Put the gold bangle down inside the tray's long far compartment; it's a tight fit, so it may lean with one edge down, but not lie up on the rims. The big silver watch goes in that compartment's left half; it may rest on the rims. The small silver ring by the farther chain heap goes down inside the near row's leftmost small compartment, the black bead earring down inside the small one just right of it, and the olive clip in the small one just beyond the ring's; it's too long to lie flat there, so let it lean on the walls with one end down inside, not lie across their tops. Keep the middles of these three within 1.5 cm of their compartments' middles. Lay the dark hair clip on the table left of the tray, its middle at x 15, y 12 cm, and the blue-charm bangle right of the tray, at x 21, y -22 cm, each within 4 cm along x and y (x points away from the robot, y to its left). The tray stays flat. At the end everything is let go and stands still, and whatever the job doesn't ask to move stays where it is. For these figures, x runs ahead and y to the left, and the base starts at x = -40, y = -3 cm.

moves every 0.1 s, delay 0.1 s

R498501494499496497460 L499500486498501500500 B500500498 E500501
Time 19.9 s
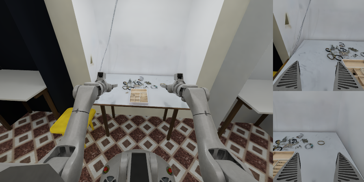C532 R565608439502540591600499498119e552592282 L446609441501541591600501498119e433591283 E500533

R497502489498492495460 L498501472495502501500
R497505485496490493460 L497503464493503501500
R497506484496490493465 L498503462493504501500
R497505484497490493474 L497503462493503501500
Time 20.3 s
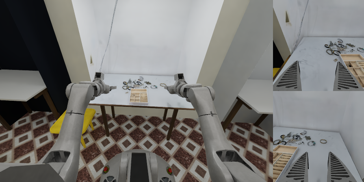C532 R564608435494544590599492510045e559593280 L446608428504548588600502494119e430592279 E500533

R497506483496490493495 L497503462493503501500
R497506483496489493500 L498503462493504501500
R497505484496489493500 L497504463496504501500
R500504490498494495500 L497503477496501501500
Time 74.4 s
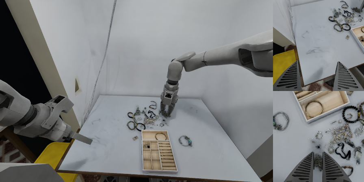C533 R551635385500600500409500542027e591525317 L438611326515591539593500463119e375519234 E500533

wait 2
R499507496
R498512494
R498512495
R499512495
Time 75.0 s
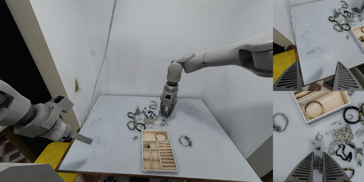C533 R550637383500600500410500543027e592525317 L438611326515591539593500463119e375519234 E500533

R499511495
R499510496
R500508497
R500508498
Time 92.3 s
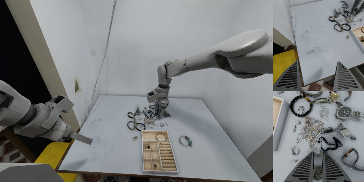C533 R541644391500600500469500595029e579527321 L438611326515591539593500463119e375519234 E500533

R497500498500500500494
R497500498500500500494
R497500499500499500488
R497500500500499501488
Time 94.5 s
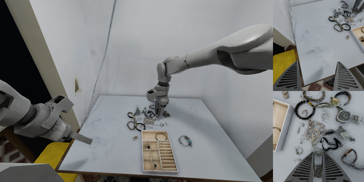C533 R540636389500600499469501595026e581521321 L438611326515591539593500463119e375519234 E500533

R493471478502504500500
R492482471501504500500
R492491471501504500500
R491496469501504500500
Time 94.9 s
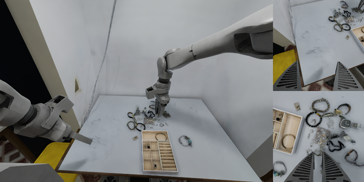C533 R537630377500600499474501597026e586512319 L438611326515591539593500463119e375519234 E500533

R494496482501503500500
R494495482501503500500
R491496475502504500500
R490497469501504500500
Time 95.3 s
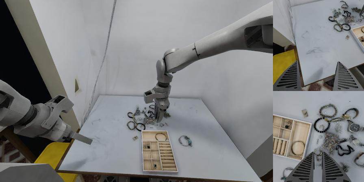C533 R533630366500600499479501598026e589509318 L438611326515591539593500463119e375519234 E500533

R495497481e507502497
R495497481501502500500e507504498
R494500471501504500500
R491500465500504500500
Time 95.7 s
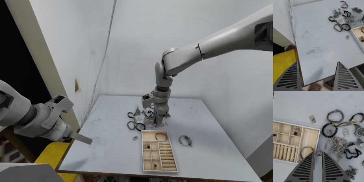C533 R529629355499600500484500599026e591509317 L438611326515591539593500463119e375519234 E500533

R496500479
R496500479501502499500
R492499472501504500500
R492500466500504500500
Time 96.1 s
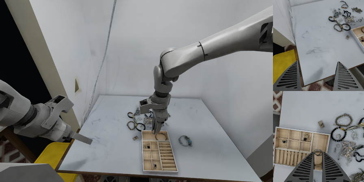C533 R526629344499600500488500599026e591510317 L438611326515591539593500463119e375519234 E500533

R496501479
R496501478500502499500
R492500471501504500500
R493501466500504499500e492500503
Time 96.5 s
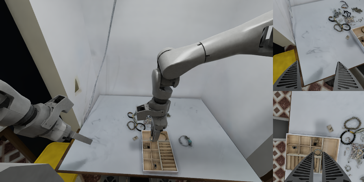C533 R522629333499600501493499600026e590513317 L438611326515591539593500463119e375519234 E500533

R498502478e492488502
R495499484502501500500
R491498475502503500500
R490498469501503500500e486486503
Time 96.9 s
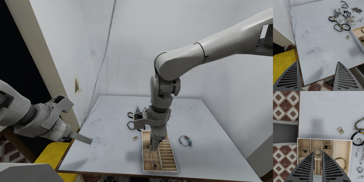C533 R520629321500600500499500600026e587511319 L438611326515591539593500463119e375519234 E500533

R494500481e488481502
R494500488502501500500
R494502485502502500500
R497503486
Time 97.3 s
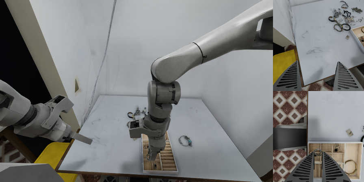C533 R516630312499600500502500600025e584508320 L438611326515591539593500463119e375519234 E500533

R499508494
R500511499
R501510500e495501501
R501509503e496501501
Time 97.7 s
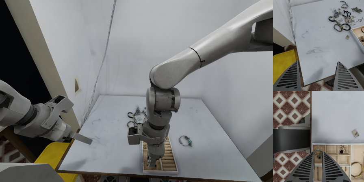C533 R516634309500600500502500600025e582509320 L438611326515591539593500463119e375519234 E500533

R500507504
R500508503
R500508502
R501505503
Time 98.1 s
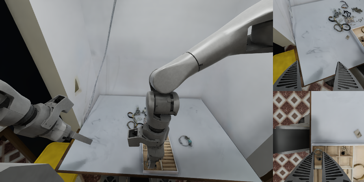C533 R516636309499600500502500600025e581510321 L438611326515591539593500463119e375519234 E500533

R501506503
R501507503
R501505503
R501503504
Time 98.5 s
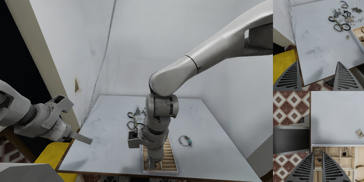C533 R516638309499600500502500600025e581511321 L438611326515591539593500463119e375519234 E500533

R501501504
R501501503
R501501502
R501501502
R500501502
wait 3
R500500501500501500514
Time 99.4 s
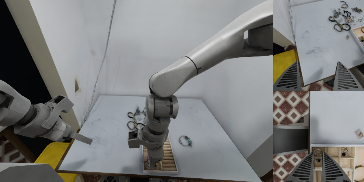C533 R516638310500600501502499600025e581512321 L438611326515591539593500463119e375519234 E500533

R500500501500501500506
hold
hold
R501488500
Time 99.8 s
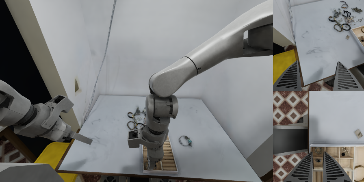C533 R516638311499600501502499600032e581511321 L438611326515591539593500463119e375519234 E500533

R500477500
R497479515501493499500
R496488528502487498500
R496495536503485497500
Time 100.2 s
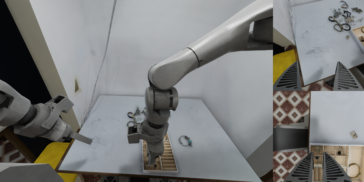C533 R516632316501600502494498600032e580508321 L438611326515591539593500463119e375519234 E500533

R495498534502484497500
R496499523501489498500e489486500
R495499523502489498500e489482499
R493496535504485498500
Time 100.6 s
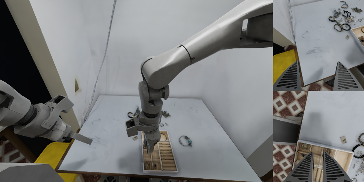C533 R514633328504600504474497597032e576506321 L438611326515591539593500463119e375519234 E500533

R495497526502489499500
R496497526502489499500
R495498534503485498500
R495497527502488498500
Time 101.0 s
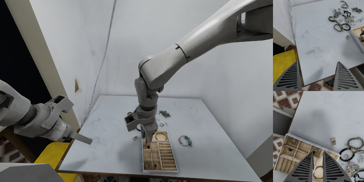C533 R513633340505600508456495590032e573501321 L438611326515591539593500463119e375519234 E500533

R494497526502488498500
R494498533503485498500
R495497526502489499500
R495497526502489498500
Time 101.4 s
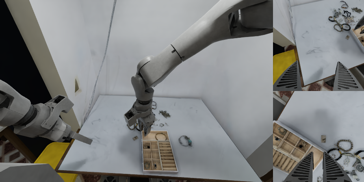C533 R512632350506599512442494581032e570499321 L438611326515591539593500463119e375519234 E500533

R495498534503485497500
R495498526502488498500e499504501
R495497525502488499500e500506502
R493499530502485499500
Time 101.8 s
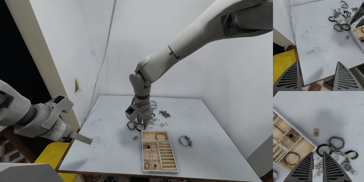C533 R510632362506598516427493568032e568500321 L438611326515591539593500463119e375519234 E500533

R497500524501489498500
R496500524501489498500
R496500531502485497500
R497501524502489498500
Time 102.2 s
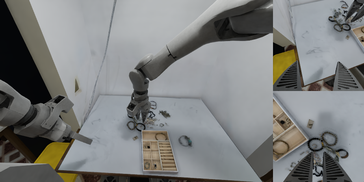C533 R509631375505598520415494553032e566502322 L438611326515591539593500463119e375519234 E500533

R496501524501489498500
R495501531502485497500
R497501524502488498500
R497501523501488498500e497517503
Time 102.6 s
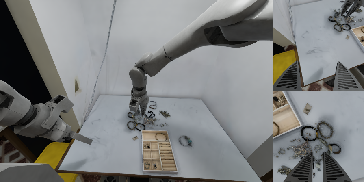C533 R507632385505597523407495538032e564507323 L438611326515591539593500463119e375519234 E500533

R495500531502485498500e494522503
R494501523501489499500
R493502519501491499500
R493500521501490499500
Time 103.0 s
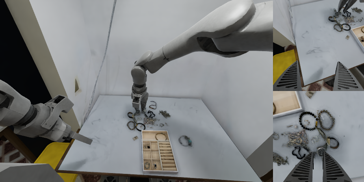C533 R507632396503596526402497521032e562513324 L438611326515591539593500463119e375519234 E500533

R494501519501490499500
R496501515501492499500
R498501508501495499500
R499501507501496499500
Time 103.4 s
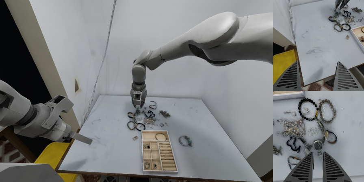C533 R505632402501596528401498511032e558518324 L438611326515591539593500463119e375519234 E500533

R499501509501496499500
R499501508500496499500
R499501506500497499500
R499501506501497499500
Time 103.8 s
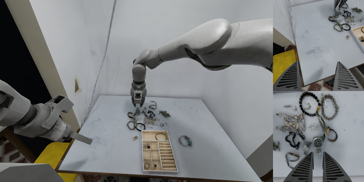C533 R505631406501596528400499506032e556521324 L438611326515591539593500463119e375519234 E500533

R499501507501496500500
R499501507500497500500
R500501504
hold
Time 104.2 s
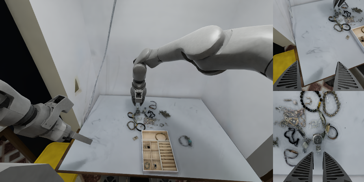C533 R504632408500596529400499502032e554524323 L438611326515591539593500463119e375519234 E500533

hold
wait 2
R500506498
R500512497
R500513497
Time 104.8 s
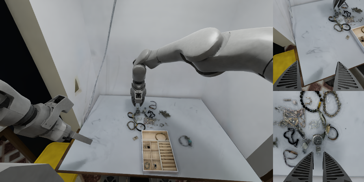C533 R504634407500596529400500502032e553525323 L438611326515591539593500463119e375519234 E500533

R500511498
R500507499
R500507500
R500507501
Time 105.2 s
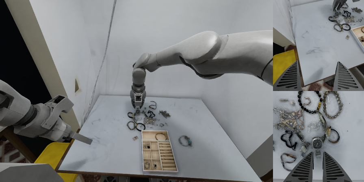C533 R504637406500596529400500502032e553527323 L438611326515591539593500463119e375519234 E500533

R500506501
R500506501
R501507502
R501506501
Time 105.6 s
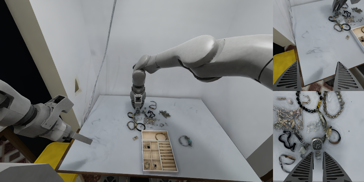C533 R504639407500596529400500502032e553529323 L438611326515591539593500463119e375519234 E500533

R500504500500499500468
R500501500501499500468
R500501500500500500483
R500500500500500500484e500507499
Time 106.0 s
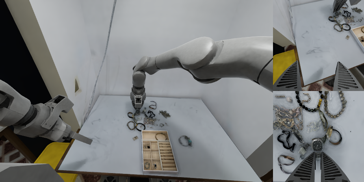C533 R504640407500596529400500501017e552530323 L438611326515591539593500463119e375519234 E500533

R500501500500500500484
R501502500
hold
hold
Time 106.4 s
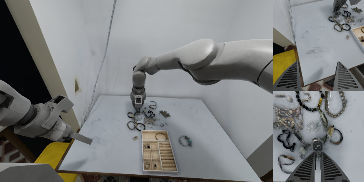C533 R504640408500596530400500501017e553531323 L438611326515591539593500463119e375519234 E500533

hold
hold
R499494498
R499488497
R499474498
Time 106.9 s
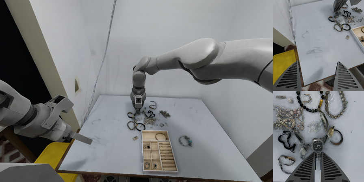C533 R505640406501596528400501501017e554529323 L438611326515591539593500463119e375519234 E500533

R499462502
R502466498501506501490
R504474492501510501490
R507483484502515500490
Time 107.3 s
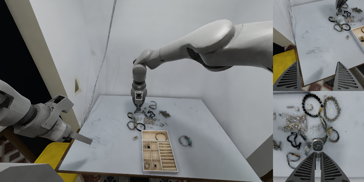C533 R507630402503596528400501508017e559519324 L438611326515591539593500463119e375519234 E500533

R509488480502518500490
R510491477501519501490e517487499
R509491477501519501490e515491499
R510493476501519501490
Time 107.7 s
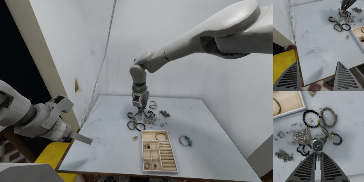C533 R512629391511596526406501535017e565512323 L438611326515591539593500463119e375519234 E500533

R509492476502519501490
R508492476502519500490
R507492476501519500490
R507492476501519501490
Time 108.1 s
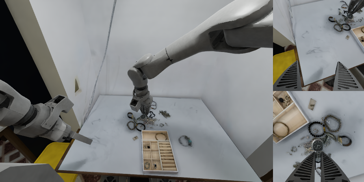C533 R518629379519596522420502560017e568509323 L438611326515591539593500463119e375519234 E500533

R507493476502519501490
R507493475502519501490
R505493475501518502490
R506494476501518502490
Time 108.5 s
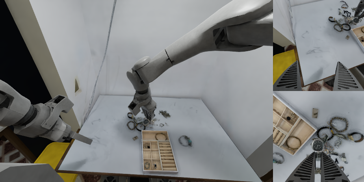C533 R524628367525595517440502580017e569509323 L438611326515591539593500463119e375519234 E500533

R506495476501519501490
R506497474501519501490
R505497474501519501490
R505499478501517502490
